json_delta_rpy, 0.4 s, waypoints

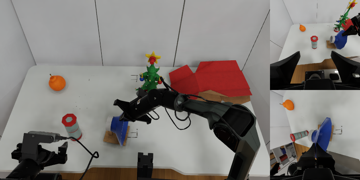R 260 67 166, 12 58 -80, -14 -79 -60, 2. L 101 296 254, 81 -7 -59, -8 -100 0, 100. Camera -235 9 980, 62 1 -79, 2 -100 0

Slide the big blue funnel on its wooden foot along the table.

{"right": {"position": {"x": -28.7, "y": -17.4, "z": 3.0}, "rotation": {"roll": 0.6, "pitch": 0.9, "yaw": 6.2}, "grip": 0.00}, "left": {"position": {"x": 0.0, "y": -0.1, "z": 0.1}}}
